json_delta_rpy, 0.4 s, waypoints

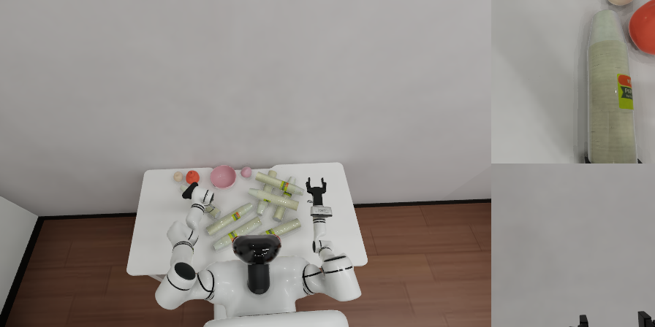R 500 -332 195, 99 -8 11, -8 -100 -2, 60. L 463 241 30, 26 11 -96, 73 -67 12, 47. Camera -124 31 1406, 52 -1 -85, -5 -100 -2

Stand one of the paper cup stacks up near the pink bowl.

{"left": {"position": {"x": 0.3, "y": 0.2, "z": 44.1}, "grip": 0.67}}
